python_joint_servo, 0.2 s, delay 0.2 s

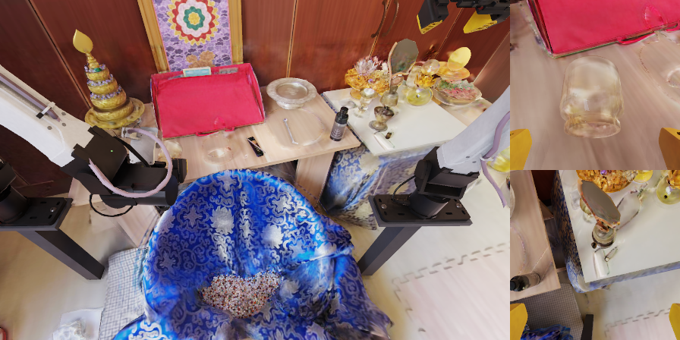R joints -12 78 98 -83 -6 -12, 281 -507 306, 47 1 -88, 2 -100 0, 94. L joints -96 108 52 -30 -62 -86, 118 153 50, 88 -12 -46, -13 -99 1, 86. Camera -315 -68 500, 67 -2 -75, -2 -100 1
right.servo_j([-0.213, 1.354, 1.704, -1.445, -0.103, -0.203])
right.gripper.move(0.094)
left.servo_j([-1.670, 1.887, 0.904, -0.525, -1.080, -1.504])
left.gripper.move(0.086)

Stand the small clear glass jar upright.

left.servo_j([-1.596, 1.926, 0.874, -0.362, -1.108, -1.375])
